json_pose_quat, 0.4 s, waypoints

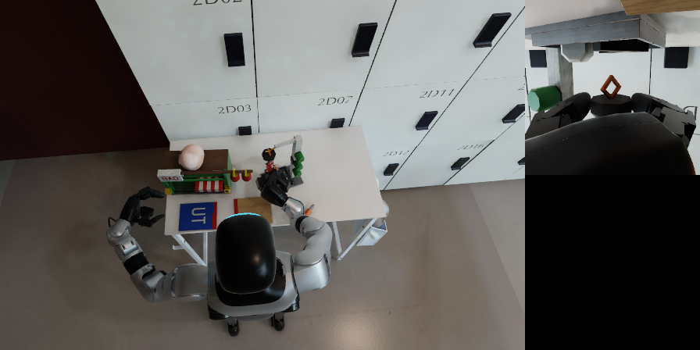R 395 -90 74, 96 -22 -19, 22 97 0, 41, tips -16 60 128, -17 109 126, -50 44 58. L 264 278 172, 11 -98 -16, 99 11 -2, 57, tips 14 50 125, 15 116 132, 46 41 54. Camera -126 -34 1085, 46 -1 -89, -7 -100 -2
{"right": {"position": [0.395, -0.090, 0.074], "rotation": [0.634, 0.087, 0.765, -0.071], "gripper": 0.041, "thumb": [-0.016, 0.060, 0.128], "index": [-0.017, 0.109, 0.126], "middle": [-0.050, 0.044, 0.058]}, "left": {"position": [0.264, 0.278, 0.172], "rotation": [0.481, 0.503, 0.571, -0.437], "gripper": 0.057, "thumb": [0.014, 0.050, 0.125], "index": [0.015, 0.116, 0.132], "middle": [0.046, 0.041, 0.054]}}

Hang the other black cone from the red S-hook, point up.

{"right": {"position": [0.390, -0.080, 0.069], "rotation": [0.633, 0.090, 0.766, -0.072], "gripper": 0.000, "index": [-0.018, 0.109, 0.126]}, "left": {"position": [0.264, 0.277, 0.172], "gripper": 0.063, "thumb": [0.013, 0.050, 0.125]}}
